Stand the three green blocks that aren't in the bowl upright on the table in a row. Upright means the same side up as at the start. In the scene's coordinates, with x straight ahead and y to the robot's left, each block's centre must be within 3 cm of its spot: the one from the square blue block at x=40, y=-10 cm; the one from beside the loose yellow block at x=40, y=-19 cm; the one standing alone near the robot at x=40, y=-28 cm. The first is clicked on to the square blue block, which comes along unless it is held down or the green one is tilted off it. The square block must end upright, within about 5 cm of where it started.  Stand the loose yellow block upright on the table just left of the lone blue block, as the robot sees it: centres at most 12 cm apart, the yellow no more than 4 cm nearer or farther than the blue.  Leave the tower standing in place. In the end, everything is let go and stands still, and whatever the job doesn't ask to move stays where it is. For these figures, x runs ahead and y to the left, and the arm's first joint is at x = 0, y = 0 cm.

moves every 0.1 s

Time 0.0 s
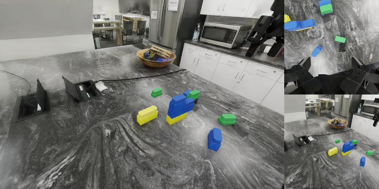C535 R587531342500600504596499528085

R503514502500491500469
R506529503500481500469
R510549505499468499470
R512558506499462499485
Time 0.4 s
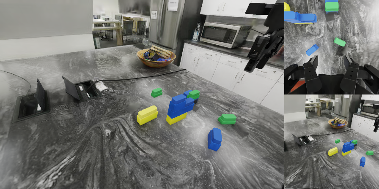C535 R589543343499600503585499553055

R514566506499457499500
R514567506499457499500
R514567506499457499500
R514567506498458498500
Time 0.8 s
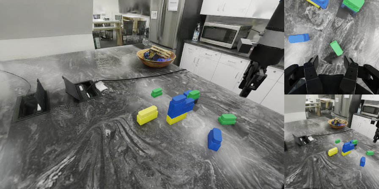C535 R594566346499600502545499589054

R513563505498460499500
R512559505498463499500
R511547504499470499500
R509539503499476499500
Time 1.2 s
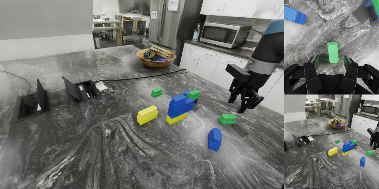C535 R598586348500600501502499600054

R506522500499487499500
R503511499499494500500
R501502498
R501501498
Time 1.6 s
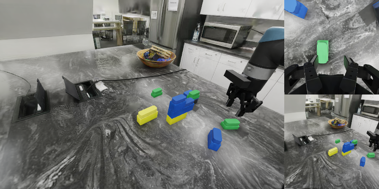C535 R599589348500600500493500600054

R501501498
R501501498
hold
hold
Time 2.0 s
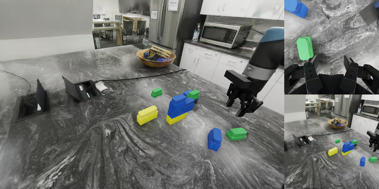C535 R599590348500600500493500600054

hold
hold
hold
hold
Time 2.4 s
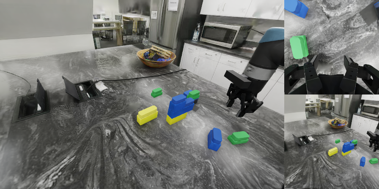C535 R599590348500600500493500600054

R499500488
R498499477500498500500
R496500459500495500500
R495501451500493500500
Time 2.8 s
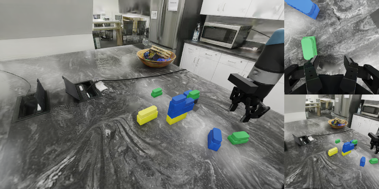C535 R598590338500600500490500599054

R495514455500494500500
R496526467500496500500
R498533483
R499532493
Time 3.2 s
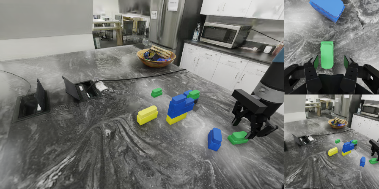C535 R597598327500600500485500599054

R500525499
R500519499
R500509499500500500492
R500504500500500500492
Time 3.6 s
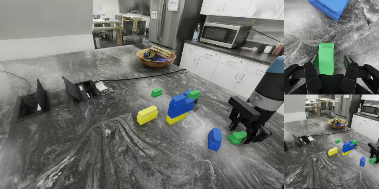C535 R597604327500600500485500599050

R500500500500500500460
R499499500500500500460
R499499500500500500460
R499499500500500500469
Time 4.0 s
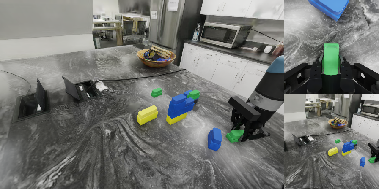C535 R597604327500600500485500599029

R500499500500500500471
R500499501500500500471
R499499501500500500471
hold
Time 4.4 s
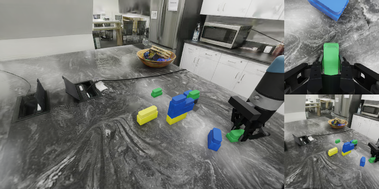C535 R597604327500600500485500599029

hold
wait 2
R501488504
R502476508
R505471530501502500490
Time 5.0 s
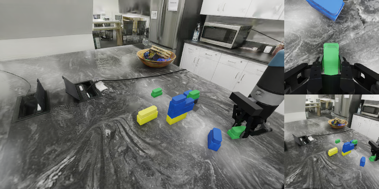C535 R597599329500600499485501599029

R508476549501504500490
R512485566500505500490
R513490569500505500490
R513495571500505500490
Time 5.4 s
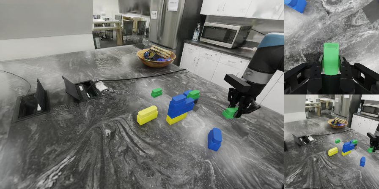C535 R601593352500600500491500600029

R513497571500505500490
R513499571500505500490
R513500571500505500490
R513502570500505500490
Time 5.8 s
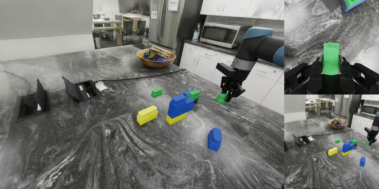C535 R606593378500600500498500600029

R513504571500505500490
R512508566500505500490
R511510562500505500490
R509516549500504500490
